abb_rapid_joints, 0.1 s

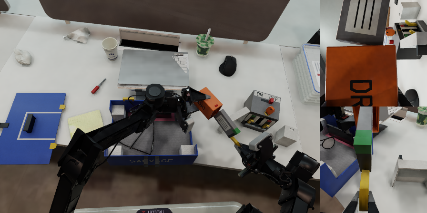R joints -38 45 34 -45 -60 -49, 228 -293 171, 76 50 -42, 53 -84 -5, 10. L joints -40 128 92 35 46 92, 380 -189 209, 5 -100 0, -1 0 -100, 68. Camera 4 8 850, 49 -5 -87, -4 -100 4
T_ROB_R: MoveAbsJ [-37.8,44.7,33.6,-44.6,-59.6,-48.6], vmax, fine, tool0;
T_ROB_R: g_MoveTo 9.7;
T_ROB_L: MoveAbsJ [-40.3,127.9,91.9,34.6,46.5,91.9], vmax, fine, tool0;
T_ROB_L: g_MoveTo 67.8;

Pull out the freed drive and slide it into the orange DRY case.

T_ROB_R: MoveAbsJ [-35.6,44.4,32.7,-40.0,-57.0,-44.5], vmax, fine, tool0;
T_ROB_R: g_MoveTo 0.0;
T_ROB_L: MoveAbsJ [-40.2,128.3,92.5,34.2,47.3,91.9], vmax, fine, tool0;
T_ROB_L: g_MoveTo 27.0;
